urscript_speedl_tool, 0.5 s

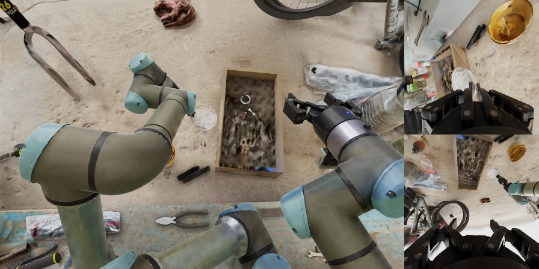R 262 522 315, -7 56 83, -100 -6 -4, 88. L -23 960 493, 53 83 -16, -77 55 32, 13. Camera 1140, 2 92 38, 100 -3 0

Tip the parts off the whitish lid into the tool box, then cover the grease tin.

speedl(in_tool([0.000, 0.000, 0.000, 0.00, 0.00, 0.00]), a=5) # right
rq_move(0) # right
speedl(in_tool([0.246, 0.128, -0.080, 0.19, -0.01, -0.01]), a=5) # left
rq_move(254) # left
